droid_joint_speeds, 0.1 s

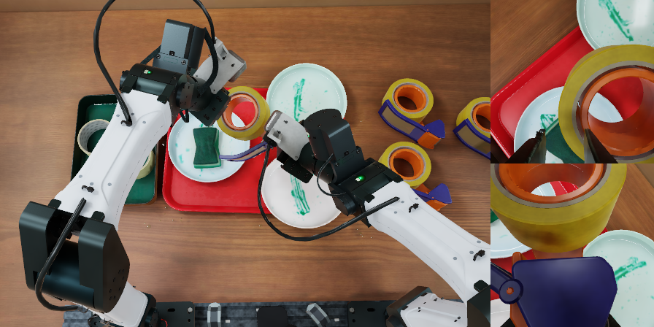R joints 32 83 46 -6 -2 -29, 336 -34 147, 61 41 -67, 75 -56 34, 39. L joints -17 100 83 -45 11 24, 406 101 187, 39 -31 -86, -67 -74 -4, 25. Camera 27 36 890, 33 1 -94, 0 -100 -2

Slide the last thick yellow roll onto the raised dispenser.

[-0.06, -0.03, 0.09, -0.12, -0.02, 0.00, 1.00, 0.35, -0.19, 0.08, -0.26, 0.13, 0.29, 0.72]
